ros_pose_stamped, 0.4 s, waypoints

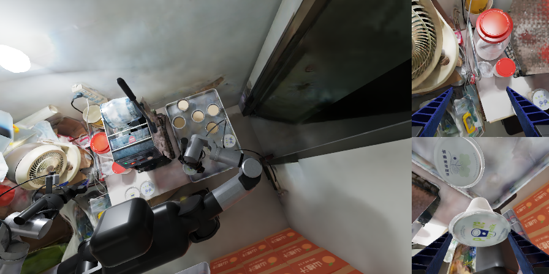R 200 -233 172, -17 20 -97, -77 -64 0, 94. L 337 320 308, 52 -14 -84, -28 -96 -1, 103. Camera 142 -306 1217, 19 -8 -98, -36 -93 0
right_pose: {position: {x: 0.1998, y: -0.2335, z: 0.1723}, orientation: {x: -0.897, y: 0.423, z: 0.118, w: 0.055}}
right_gripper: {position: 0.0940}
left_pose: {position: {x: 0.3368, y: 0.3195, z: 0.3083}, orientation: {x: 0.950, y: -0.140, z: 0.278, w: 0.033}}
left_gripper: {position: 0.1034}

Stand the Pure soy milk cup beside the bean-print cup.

right_pose: {position: {x: 0.1878, y: -0.1377, z: 0.1420}, orientation: {x: -0.769, y: 0.625, z: 0.102, w: 0.083}}
right_gripper: {position: 0.0883}
